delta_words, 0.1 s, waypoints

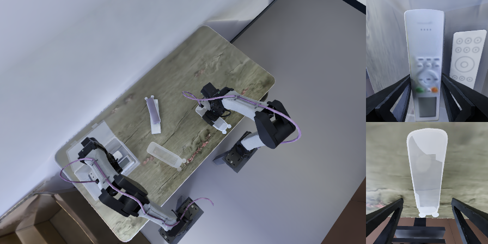R 166 942 295, 1 100 -2, 67 1 74, 88. L -331 943 8, 3 93 -36, -66 29 69, 52. Camera 990, 0 96 27, 100 0 0

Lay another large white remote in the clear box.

R tipaway 0 close 1 L tipaway 0 open 12
